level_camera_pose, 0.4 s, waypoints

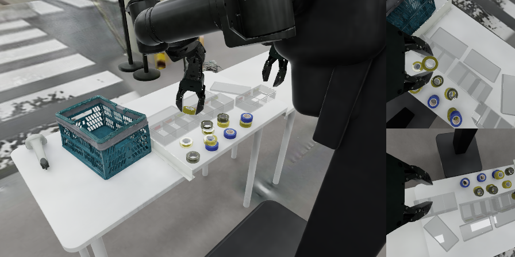R 358 577 1181, -18 98 -10, -49 0 87, 59. L -17 600 977, -11 98 19, 98 14 -16, 55. Camera 709, 0 58 82, 100 0 0
R590644545482598490451500587059 L496650494489598519598514484055

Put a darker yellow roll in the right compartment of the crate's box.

R589644545482598490451500587060 L493651505513596524586502449040
